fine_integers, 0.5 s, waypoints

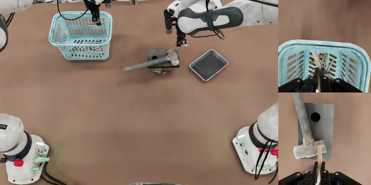R 469 -214 185, 1 3 -100, 100 1 1, 8. L 595 193 219, 0 -5 -100, -100 -4 0, 8. Camera -245 9 1071, 45 -1 -89, -4 -100 -1
46925,-21429,18491,-22032,-22236,-398,802,59490,19310,21909,22404,-21444,545,795

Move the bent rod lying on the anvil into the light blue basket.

47401,-14983,18447,-18427,-25489,75,0,61392,23952,19107,21818,-22084,835,0
